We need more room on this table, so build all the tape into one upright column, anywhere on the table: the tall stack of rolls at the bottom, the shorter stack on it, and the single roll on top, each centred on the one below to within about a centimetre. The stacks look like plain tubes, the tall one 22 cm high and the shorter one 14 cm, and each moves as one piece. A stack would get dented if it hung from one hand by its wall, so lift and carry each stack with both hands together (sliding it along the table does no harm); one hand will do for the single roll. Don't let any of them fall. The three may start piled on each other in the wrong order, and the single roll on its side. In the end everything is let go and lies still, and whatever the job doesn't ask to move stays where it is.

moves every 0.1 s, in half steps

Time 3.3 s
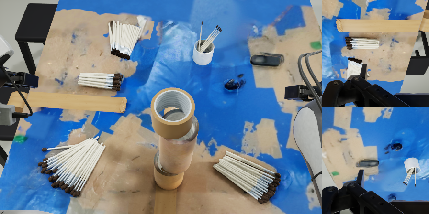C559 R588652347501588548400497507088e564608198 L410652356502589546400499506088e416606207

R473490496495496497495
R444480490491492493495
R442478490491490495500
R427468486488490498493
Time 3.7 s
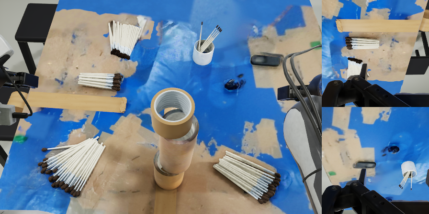C559 R583651346502589545400501503082e565608198 L410652356502589546400499506088e416606207

R419464483486490502493
R413460482484488502495
R405458483484488502494
R403458483482488502493
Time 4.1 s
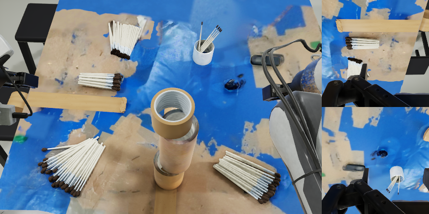C559 R571647343500591540400502496072e568607198 L410652356502589546400499506088e416606207

R403462485482488502493
R403462487480488503494
R401462487480488503493
R404464489480488503495
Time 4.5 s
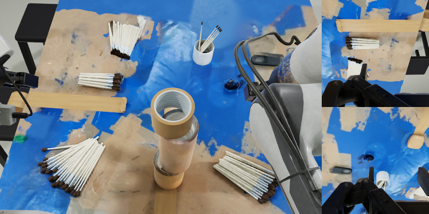C559 R558642341498594534401502489062e570605201 L410652356502589546400499506088e416606207

R400464490480488501493
R400464490478488501494
R400464490478488501495
R400464490478488501493
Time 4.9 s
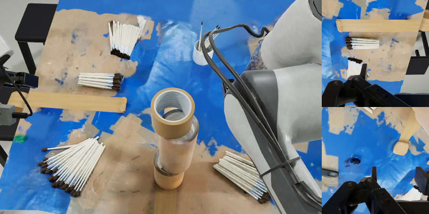C559 R544638338497596527402502482055e571600206 L410652356502589546400499506088e416606207

R397466488480488499493
R399466488480488499495
R404470489480488499494
R412474490482490498494
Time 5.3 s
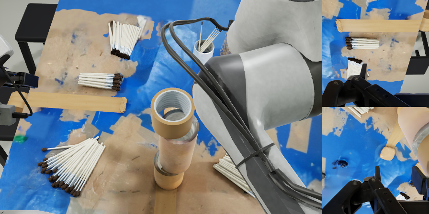C559 R531635336497598520403502474045e571595212 L410652356502589546400499506088e416606207

R424480492484492500495
R436482493486494500500
R447484493486496500500
R457486494488498502500
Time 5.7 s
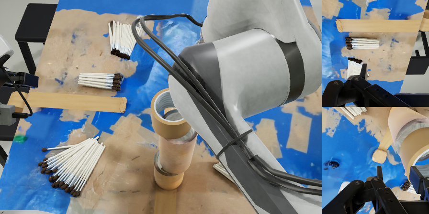C559 R523634336497599515405502470042e571591217 L410652356502589546400499506088e416606207

R463492495490500501500
R469498494490500501500
R473502494490500501500
R473504494492500501500
